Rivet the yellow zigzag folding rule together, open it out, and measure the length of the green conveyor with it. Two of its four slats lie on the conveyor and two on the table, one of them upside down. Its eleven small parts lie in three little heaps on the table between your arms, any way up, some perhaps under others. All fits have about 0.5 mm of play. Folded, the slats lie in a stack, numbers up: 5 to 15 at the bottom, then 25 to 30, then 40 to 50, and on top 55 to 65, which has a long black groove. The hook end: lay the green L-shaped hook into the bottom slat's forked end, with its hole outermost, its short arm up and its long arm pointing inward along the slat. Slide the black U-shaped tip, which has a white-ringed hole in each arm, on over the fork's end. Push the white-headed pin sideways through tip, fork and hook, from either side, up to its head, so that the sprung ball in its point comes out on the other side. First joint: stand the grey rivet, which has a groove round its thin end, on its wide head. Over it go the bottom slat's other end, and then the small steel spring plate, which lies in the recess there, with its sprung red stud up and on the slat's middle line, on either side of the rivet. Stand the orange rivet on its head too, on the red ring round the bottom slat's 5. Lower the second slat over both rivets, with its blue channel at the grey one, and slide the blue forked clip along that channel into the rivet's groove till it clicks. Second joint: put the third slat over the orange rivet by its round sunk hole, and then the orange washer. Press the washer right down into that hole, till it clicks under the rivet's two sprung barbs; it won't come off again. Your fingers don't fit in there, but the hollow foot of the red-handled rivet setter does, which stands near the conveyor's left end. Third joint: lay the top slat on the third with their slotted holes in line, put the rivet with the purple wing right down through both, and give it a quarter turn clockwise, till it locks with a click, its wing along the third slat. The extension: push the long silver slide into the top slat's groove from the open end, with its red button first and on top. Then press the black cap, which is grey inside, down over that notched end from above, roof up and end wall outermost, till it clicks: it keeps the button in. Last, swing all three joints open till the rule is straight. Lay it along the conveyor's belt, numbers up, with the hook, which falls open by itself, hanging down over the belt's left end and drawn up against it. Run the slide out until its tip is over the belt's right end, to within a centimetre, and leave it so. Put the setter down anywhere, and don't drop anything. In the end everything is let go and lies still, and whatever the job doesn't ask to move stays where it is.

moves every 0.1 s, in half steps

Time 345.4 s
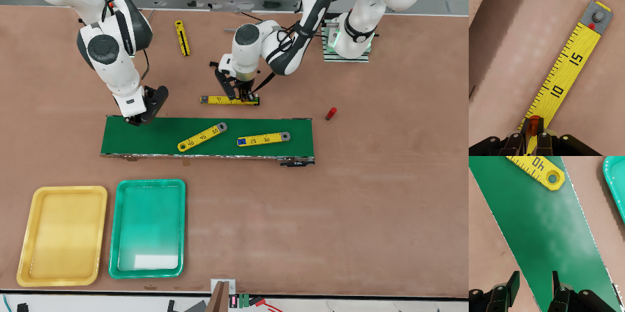C571 R427724360501600500456500410043e377597450 L511756397500600499452500588014e586610443

L508496504
L508498504
L506500504
L504500502
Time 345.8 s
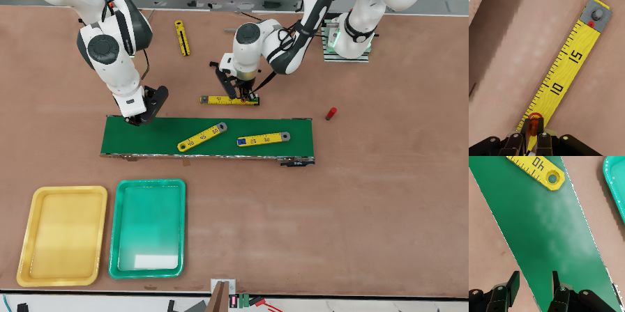C571 R427724360501600500456500410043e377597450 L512755397500600500452500588014e587609443

hold
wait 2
L500506500500500502490
L500512498498500504490
L498518498498500508490
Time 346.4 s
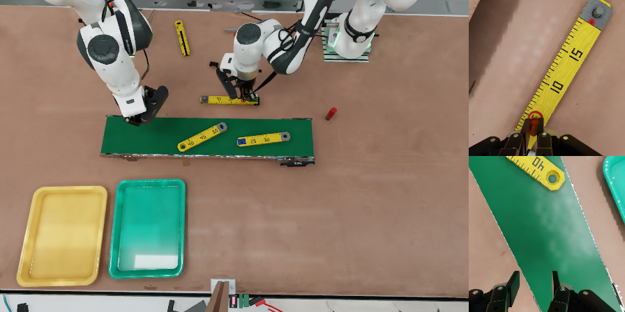C571 R427724360501600500456500410043e377597450 L513756398499600500452500588014e587609443

L496522498498500510490
L496518498498502508490
L496514496498502506490
L494510494
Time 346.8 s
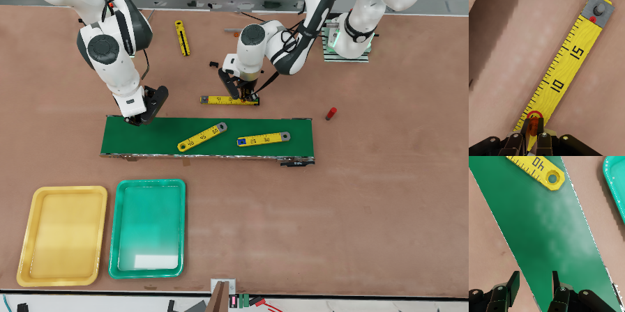C571 R427724360501600500456500410043e377597450 L513757398497600500452499588014e587609443

L492508494
L492508494
L492508494
L494508496
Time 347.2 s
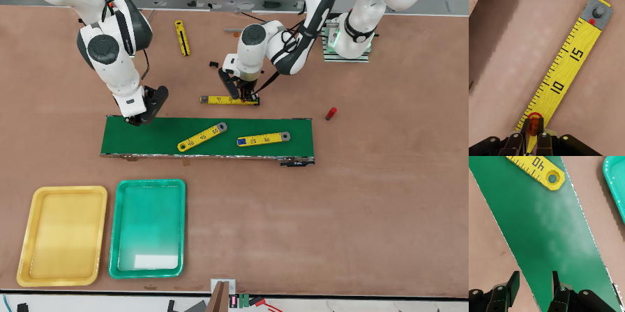C571 R427724360501600500456500410043e377597450 L513757398496600499452499588014e587609443

L494508496
L496508498
L496508498
L496508498
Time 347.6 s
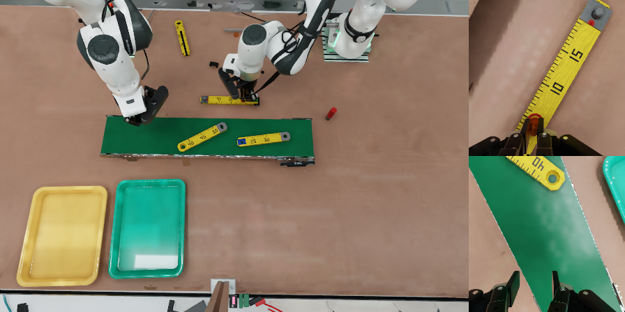C571 R427724360501600500456500410043e377597450 L513757398495600499452499588014e587609443

L498508498
L496506498
L496502498
L496500498
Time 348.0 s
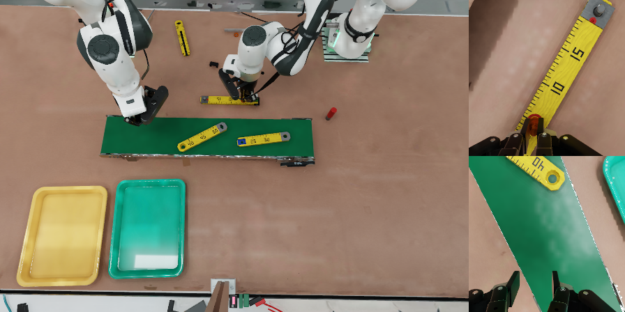C571 R427724360501600500456500410043e377597450 L513758398495600499452499588014e587610442

L496498498
L496498498
L496498498
L496498498
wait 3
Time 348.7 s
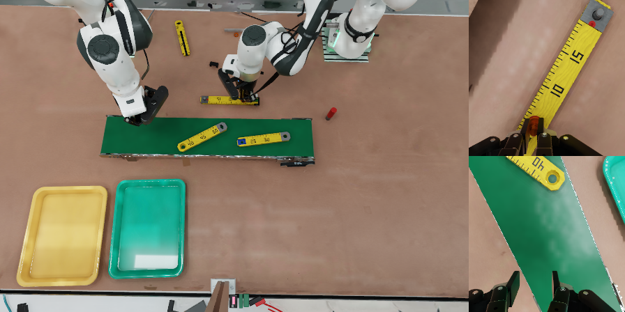C571 R427724360501600500456500410043e377597450 L512758397495600499452499588014e587610442

hold
hold
L500502500
L500504500
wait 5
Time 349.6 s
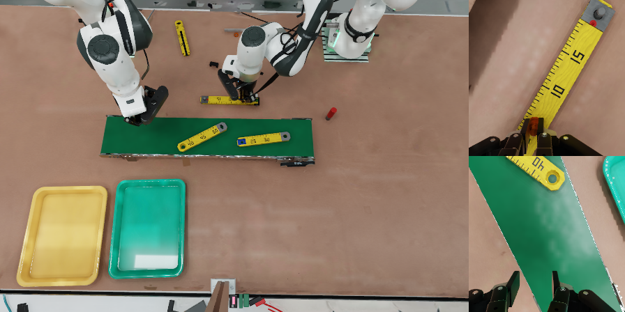C571 R427724360501600500456500410043e377597450 L512759397495600499452499588014e586610442

L502500502500500500514
L502500502500500500513
L502500502500500500513
L502500500500500500506
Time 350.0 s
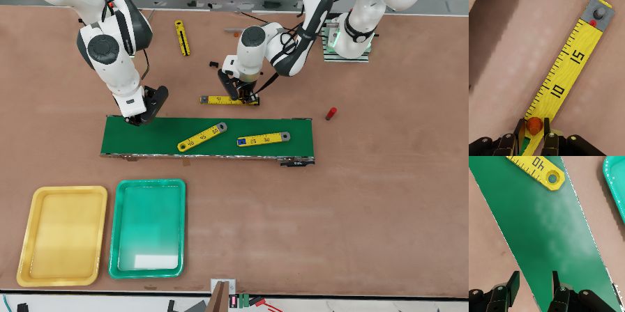C571 R427724360501600500456500410043e377597450 L512759397495600499452499588027e586610442

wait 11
L502480502
L502462502
L504440502
L506420502
L516400494
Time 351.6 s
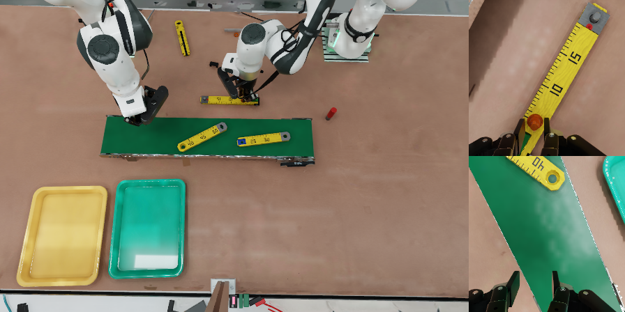C571 R427724360501600500456500410043e377597450 L512754397495600499452498588027e589608443

L528390487
L534398485
L552408475498502498500
L567418471
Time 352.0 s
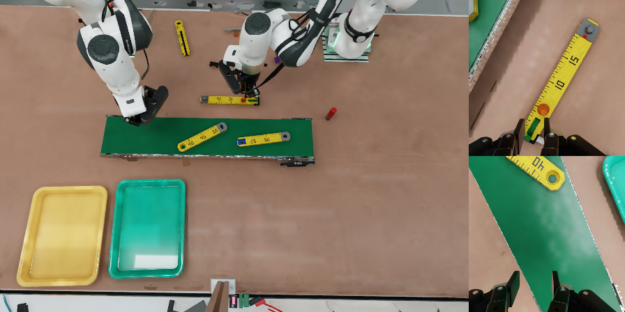C571 R427724360501600500456500410043e378597450 L514741394495600500453498588027e596603446

L573430469
R530498495500496500517 L583446464
R560498491500490500517 L587458462498504498500
R588498486498484500516 L591468460
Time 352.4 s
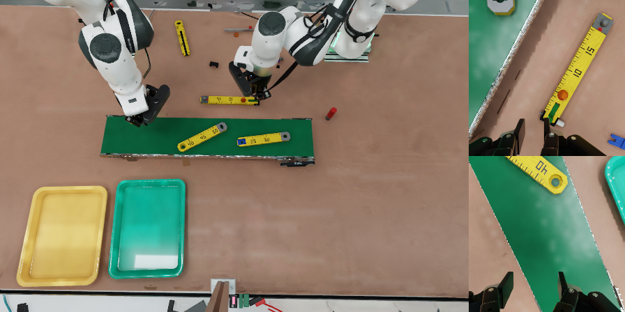C571 R429723360502600499458500409058e378597450 L524735387496600500454498589027e603600447

R584500482500486500500 L575474471
R590508476502486502500 L575476471
R594514472504484502500 L577474469498502498500
R605516470506482502500 L583472464
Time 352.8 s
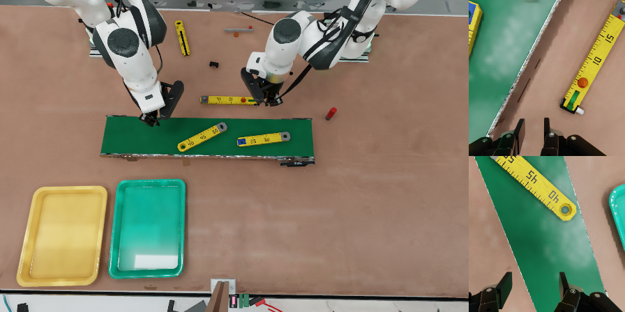C571 R441721359502600496465497407060e383598449 L533734381496600500455498589027e606599447

R594518474506484502500 L571472471
R598518476506482500500 L573472471498502498500
R602518476508482500500 L575472469
R610516476508480500500 L583472464498504498500
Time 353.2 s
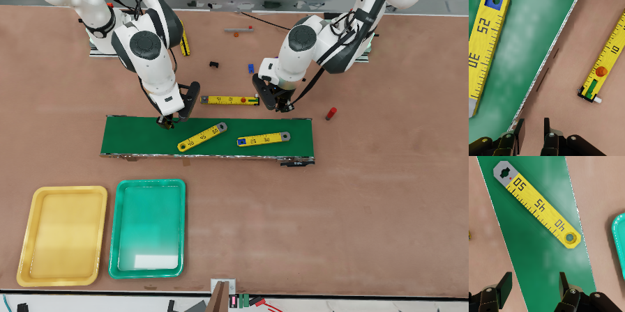C571 R452721357501600496471496404060e390601446 L542733374497600500455498589027e610598447

R594516478508482500500 L571474471
R598518478508482500500 L575472471
R602520480508480500500 L577472469498504498500
R612518480508478500500 L583472464
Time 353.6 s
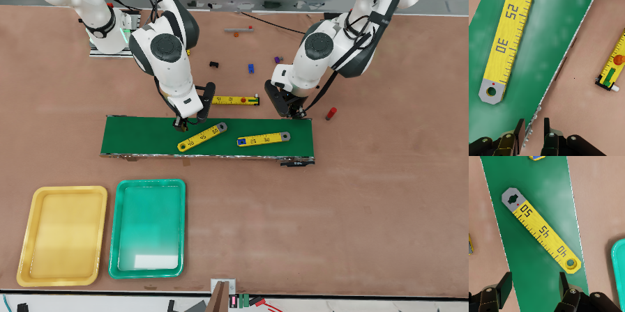C571 R464721354501600496478496403060e397605443 L552732368497600501457498590027e612598447

R598518482508480498500 L572474473
R602520482508480498500 L572474473496502496500
R604522482508480498500 L573472471
R614522482510478500500 L581472465496504496500
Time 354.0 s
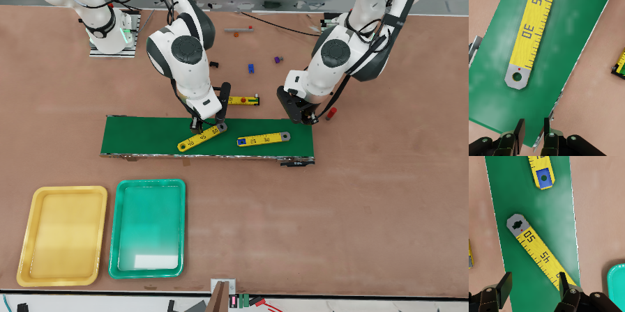C571 R476720352501600495486496401060e404609440 L561730362497600500457498590027e615597446

R598522484510480500500e559560455 L571474471498504496500
R604524484510480498500e561568453 L575472467498504496500
R606526482508480498500 L575472465498504496500
R610524478508478498500 L581470457496504496500
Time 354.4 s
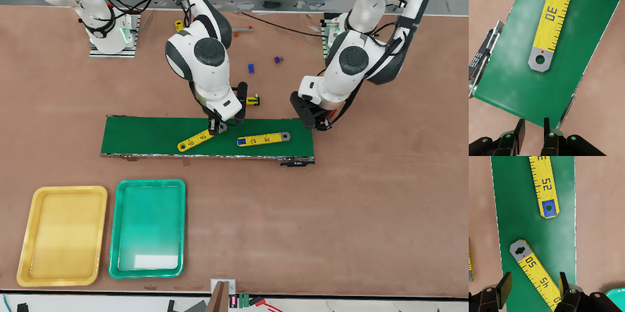C571 R489720351501600496493496400060e410615436 L571729356497600501458498591027e617597445

R594524480508480500500 L567470463496504496500
R598526480508478500500 L561470467498502494500
R604526480508478500500 L553470471498502494500
R612526480508476498500 L553472469498504494500
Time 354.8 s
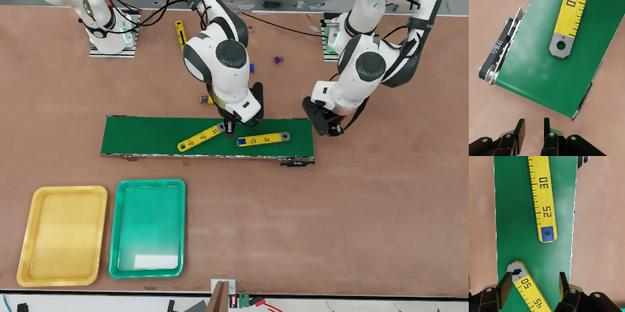C571 R500720349501600496500496400060e417623433 L578728351498600500459499591027e618597445

R596526482510480498500 L547474471498504494500
R590536484510480498500 L542478475498502494500
R580542485510482498500 L536480481498502494500
R576544487510482498500 L530484483498502494500
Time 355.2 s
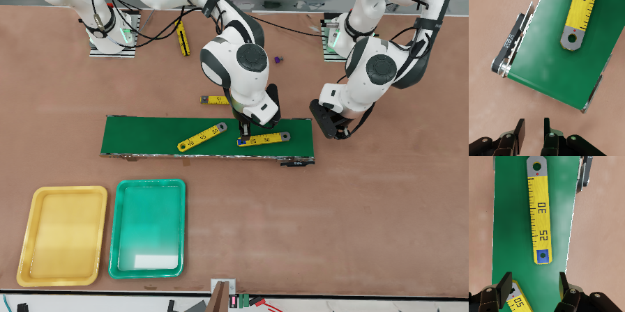C571 R510720346501600496506496400060e423633429 L583726348498600500459499591027e619597444

R570544491508484498500 L528484485498502494500
R556548495508486496500 L522486488498502494500
R540550499508488496500 L520486490498502494500
R528550503510488496500 L516486492498502494500
